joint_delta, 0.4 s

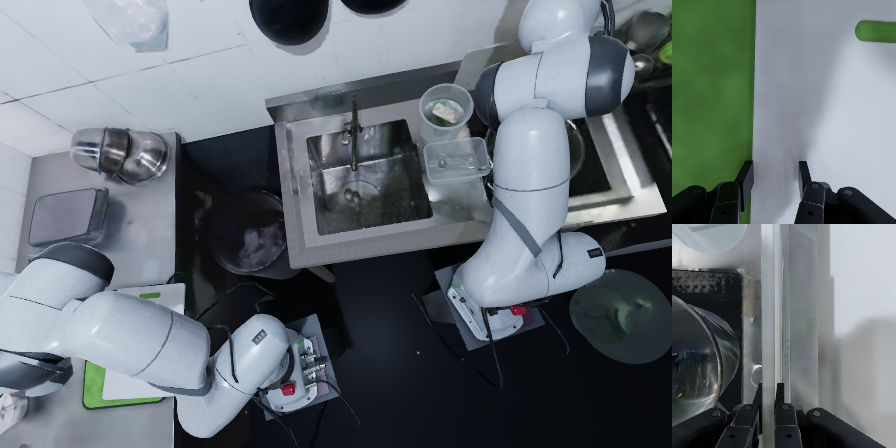R joints -4 48 -47 -80 46 111 -139, 602 -715 168, 13 12 -98, 97 -20 11, 10. L joints 31 35 37 -119 -33 137 101, 215 817 27, -2 -10 -99, -21 -97 10, 42. Camera 18 3 1024, 29 2 -96, -32 -94 -12

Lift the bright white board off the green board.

R502504499497498503501490 L468453518432521519492500
